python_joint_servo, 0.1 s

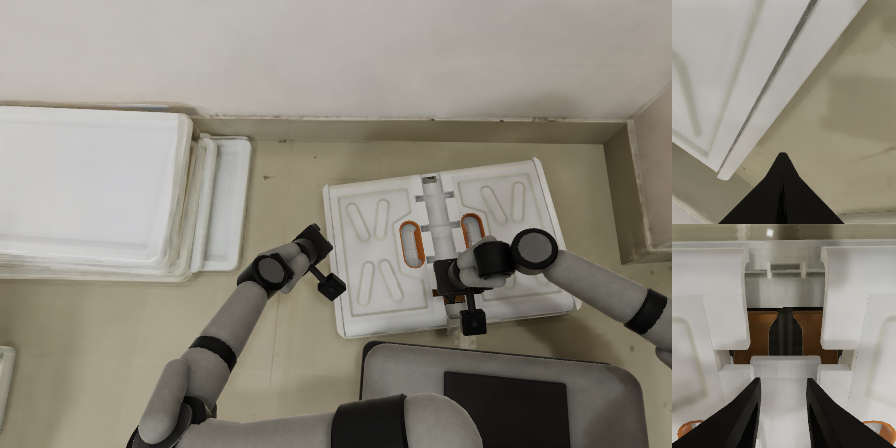R joints -26 15 -62 -89 -70 -41 -77, 328 64 99, 0 0 -100, -18 98 0, 29. L joints -3 77 -30 -102 -59 -17 -19, 390 358 101, 43 -15 -89, -58 71 -40, 0. Camera 161 228 969, 30 10 -95, 9 -99 -8
right.servo_j([-0.458, 0.263, -1.079, -1.556, -1.215, -0.714, -1.350])
right.gripper.move(0.029)
left.servo_j([-0.048, 1.348, -0.518, -1.785, -1.035, -0.297, -0.332])
left.gripper.move(0.000)

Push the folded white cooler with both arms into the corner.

right.servo_j([-0.441, 0.245, -1.079, -1.516, -1.246, -0.727, -1.321])
left.servo_j([-0.036, 1.307, -0.511, -1.745, -1.062, -0.311, -0.322])
